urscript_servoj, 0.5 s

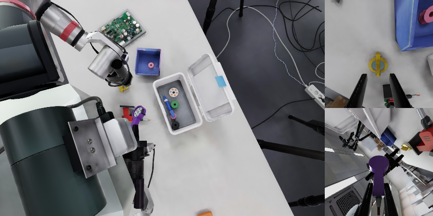R joints -21 -40 89 -94 -47 -42 10, 90 56 186, 39 92 -2, -70 28 -66, 20. L joints -5 63 -45 -119 28 59 -18, 110 288 66, -1 -1 -100, 80 -61 0, 48. Camera 182 -23 918, 6 14 -99, 91 -40 0
servoj([-0.3635, -0.6950, 1.5591, -1.6347, -0.8267, -0.7312, 0.1825]) # right
rq_move(197) # right
servoj([-0.0797, 1.1012, -0.7867, -2.0847, 0.4911, 1.0314, -0.3126]) # left
rq_move(115) # left

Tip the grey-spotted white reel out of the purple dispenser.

servoj([-0.5065, -0.6355, 1.5948, -1.5927, -0.8589, -0.7329, 0.3426]) # right
rq_move(255) # right
servoj([-0.0797, 1.1016, -0.7843, -2.0847, 0.4937, 1.0324, -0.3134]) # left
rq_move(113) # left
